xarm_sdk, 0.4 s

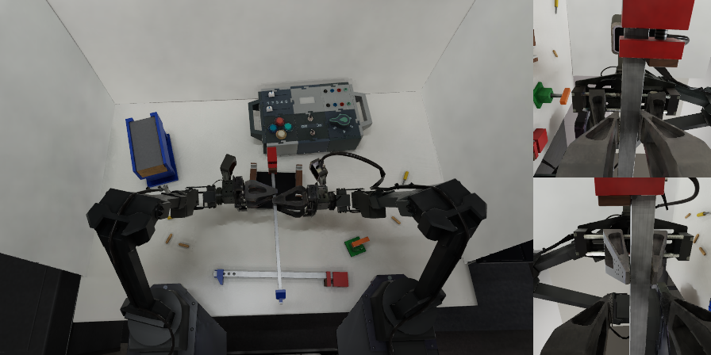R 250 0 209, -1 100 -1, 0 -1 -100, 42. L 278 11 208, 1 -100 1, 1 1 100, 15. Camera -20 32 1017, 39 -1 -92, -4 -100 -1
right.set_servo_cartesian([250.0, 0.0, 209.3, -90.5, 0.0, 0.3])
right.set_gripper_position(534)
left.set_servo_cartesian([278.0, 10.6, 207.7, 89.7, 0.3, 0.4])
left.set_gripper_position(189)

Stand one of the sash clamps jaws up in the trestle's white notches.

right.set_servo_cartesian([249.9, 0.6, 208.5, -90.6, 0.2, 0.4])
right.set_gripper_position(0)
left.set_servo_cartesian([278.0, 10.6, 207.9, 89.7, 0.3, 0.4])
left.set_gripper_position(0)
